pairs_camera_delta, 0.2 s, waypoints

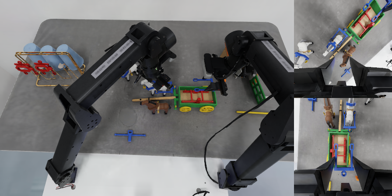R 239 -57 676, -34 41 85, 0 -90 43, 51. L 30 -54 638, 16 41 90, 65 63 -41, 44. Camera 717, -2 -43 -90

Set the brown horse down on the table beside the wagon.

R: position x=+0 y=+0 z=+0 grip=-10 | L: position x=+12 y=+12 z=+3 rotation rx=+2.8 ry=+6.6 rz=+9.6 grip=-1
